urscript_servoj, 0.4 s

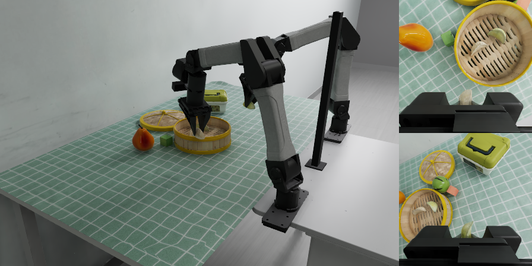R joints 38 92 73 -44 21 55, 308 -98 122, 55 -2 -83, -32 -93 -19, 20. L joints -16 110 95 -64 3 17, 353 205 109, 17 -11 -98, -54 -84 0, 22. Camera -237 1135 594, 49 -77 -41, -85 -53 0
servoj([0.6613, 1.6059, 1.2792, -0.7740, 0.3624, 0.9632]) # right
rq_move(186) # right
servoj([-0.2838, 1.9112, 1.6595, -1.1214, 0.0538, 0.2885]) # left
rq_move(179) # left

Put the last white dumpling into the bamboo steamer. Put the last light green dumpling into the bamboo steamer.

servoj([0.6746, 1.6059, 1.2768, -0.7721, 0.3247, 0.9388]) # right
rq_move(255) # right
servoj([-0.2784, 1.8839, 1.6704, -1.1414, 0.0395, 0.2867]) # left
rq_move(255) # left
